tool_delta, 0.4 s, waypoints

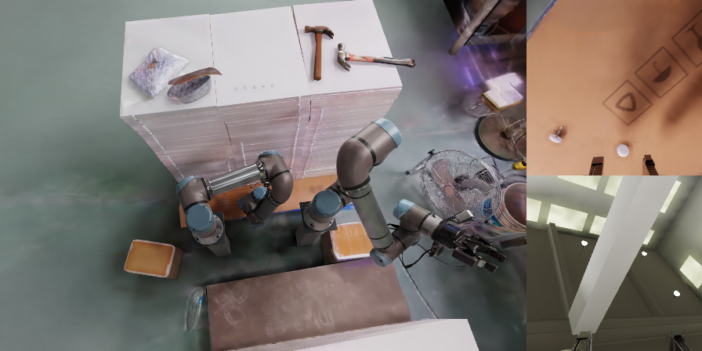R 682 892 92, 59 -47 -66, 81 38 45, 62. L 53 1915 654, 23 92 30, -79 0 61, 33. Camera 2097, 0 92 38, 100 0 0

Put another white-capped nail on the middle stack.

R500500500500500500499 L500500533500500500499
